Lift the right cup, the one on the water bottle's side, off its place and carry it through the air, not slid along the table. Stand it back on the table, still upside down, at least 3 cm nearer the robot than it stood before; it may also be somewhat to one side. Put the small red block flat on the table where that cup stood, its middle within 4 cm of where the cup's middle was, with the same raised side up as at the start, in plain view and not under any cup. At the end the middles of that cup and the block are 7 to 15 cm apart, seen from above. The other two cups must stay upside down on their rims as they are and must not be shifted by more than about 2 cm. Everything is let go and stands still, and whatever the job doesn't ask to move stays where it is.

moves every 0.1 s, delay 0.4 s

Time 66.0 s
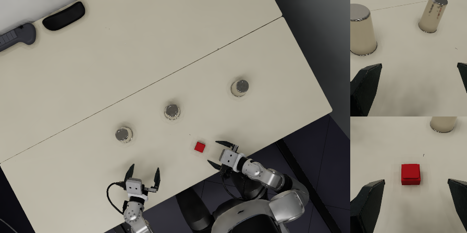C587 R527857236421552534539499592065e595844202 L472850223521542589597477488082e488836149

hold
hold
R491510504
R482520508499500499500
R477527511
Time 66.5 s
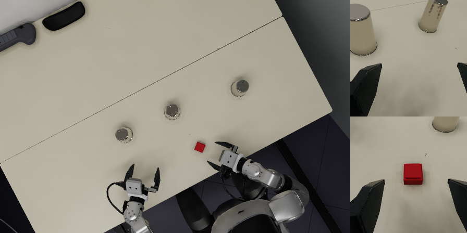C587 R527857235421552533539500592065e595844202 L472850223521542589597477488082e488836149

R477527510
R481525509499501500500
R484522508
R489516506
R492510504
R495505503501500500492
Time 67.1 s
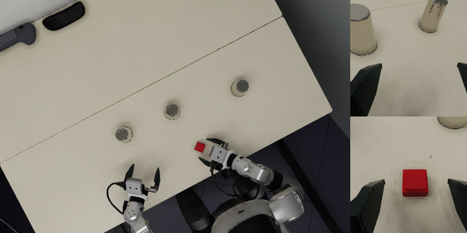C587 R519866238422553532539501592065e591845205 L472850223521542589597477488082e488836149

R496503503501500500492
R497501502501500500460
R498499502500500501461
R498498501500500501475
R498498502500500501488
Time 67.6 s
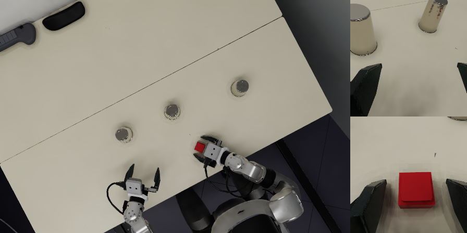C587 R516872240422554533539501592060e588846205 L472850223521542589597477488082e488836149

R499498502500500501488
R499498502500500501488
R499491501
R500484501
R500478505
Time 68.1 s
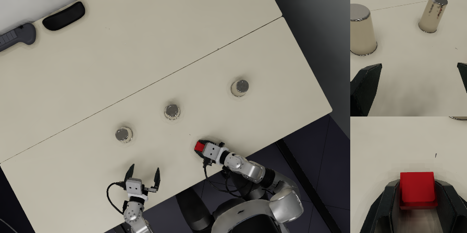C587 R515872240422554533539501592032e587846206 L472850223521542589597477488082e488836149

R501476510
R502485508
R502494502
hold
hold
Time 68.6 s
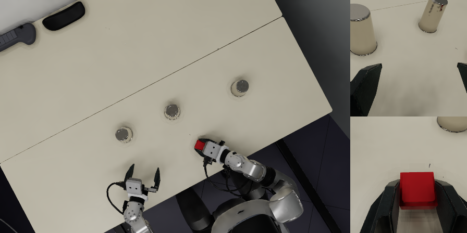C587 R515867243422553534539500592032e586846207 L472850223521542589597477488082e488836149

R499499498
hold
hold
hold
R502499521500508500490
